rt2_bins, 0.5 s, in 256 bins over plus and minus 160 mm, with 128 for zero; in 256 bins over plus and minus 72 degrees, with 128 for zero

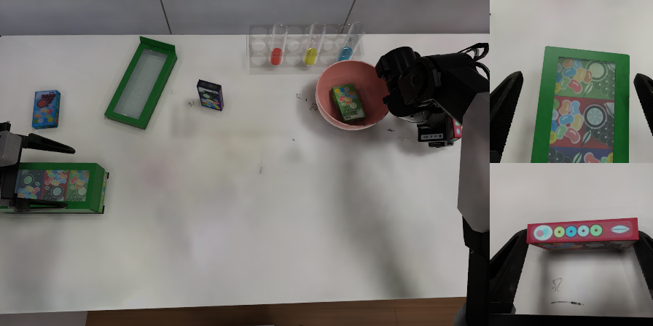R 453 -403 35, 10 -78 -62, -96 8 -25, 86. L 338 329 84, 1 -78 -62, -100 -5 5, 97. Camera 183 14 622, 30 -1 -95, -2 -100 0

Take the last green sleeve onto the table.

0 128 128 128 128 128 128 44 200 101 145 137 131 174 0
